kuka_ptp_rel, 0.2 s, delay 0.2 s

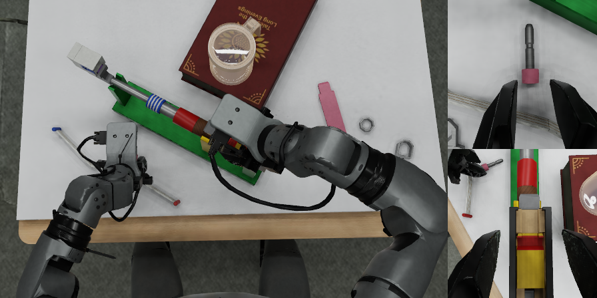R joints -61 -46 45 -15 81 70 -9, 289 -31 188, 31 50 -81, 86 -51 1, 53. L joints -24 36 -29 5 -74 55 41, 282 151 23, 42 -4 -91, -7 -100 1, 28. Camera 125 -11 952, 18 -1 -98, -4 -100 0

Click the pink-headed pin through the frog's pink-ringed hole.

R: GRIP(53.5)
L: PTP_REL {A1 -0.46, A2 -0.27, A3 -0.60, A4 1.54, A5 1.00, A6 -0.77, A7 -1.34}
L: GRIP(26.9)
